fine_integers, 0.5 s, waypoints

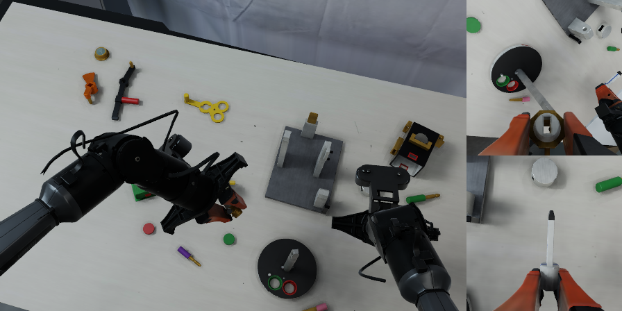R 348 -226 120, 32 -11 -94, 8 -99 15, 12. L 290 28 210, 12 -60 -79, 64 -56 52, 25. Camera 68 -32 895, 41 10 -91, 25 -97 0
34751,-22628,11995,29665,1484,4854,1241,28974,2819,21015,23238,9058,-1437,2484

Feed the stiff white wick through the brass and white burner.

33178,-16219,16247,28329,5295,6822,0,28942,2824,20976,23211,9133,-1382,0
